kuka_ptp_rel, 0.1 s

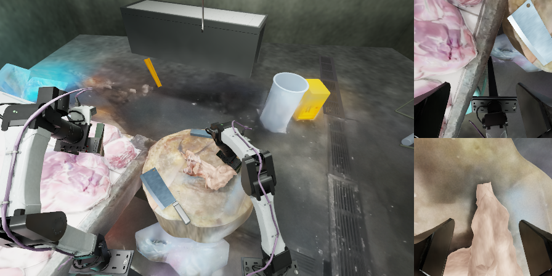R joints 24 136 122 -80 29 74, 417 -180 59, 14 -47 -87, -76 -61 20, 85. L joints 11 85 110 -88 4 10, 270 356 304, 47 1 -88, 0 -100 -1, 87. Camera -126 -62 825, 69 1 -73, 5 -100 2

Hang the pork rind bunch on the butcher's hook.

R: PTP_REL {A1 0.07, A2 -0.36, A3 -1.16, A4 0.87, A5 0.04, A6 0.00}
R: GRIP(81.3)
